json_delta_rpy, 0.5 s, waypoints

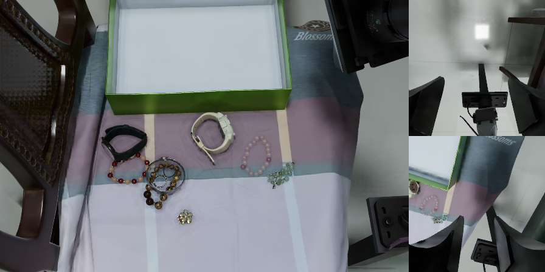R 191 -247 175, 49 13 -86, 29 -96 2, 40. L 277 440 300, 45 -2 -89, 0 -100 2, 87. Camera -115 -40 698, 36 -2 -93, -5 -100 0

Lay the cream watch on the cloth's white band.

{"right": {"position": {"x": -30.6, "y": 160.0, "z": -115.1}, "rotation": {"roll": 3.1, "pitch": -8.5, "yaw": 3.8}, "grip": 0.46}}
